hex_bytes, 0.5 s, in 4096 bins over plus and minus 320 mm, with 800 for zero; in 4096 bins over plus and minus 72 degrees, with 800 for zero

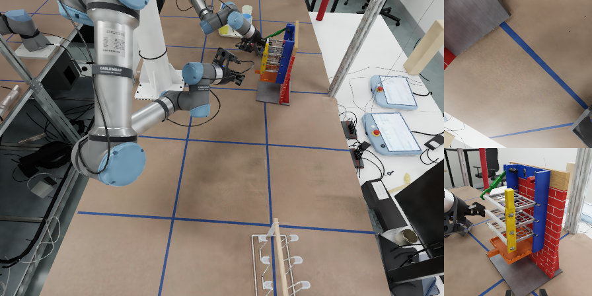R 88 696 885, 61 50 61, 70 0 -71, 32. L 278 840 1346, 67 67 31, -61 27 75, 87. Camera 972, 1 82 58, 100 -1 0

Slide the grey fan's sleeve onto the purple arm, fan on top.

800800800800800800A2B82E8E785F51985DB4F02B
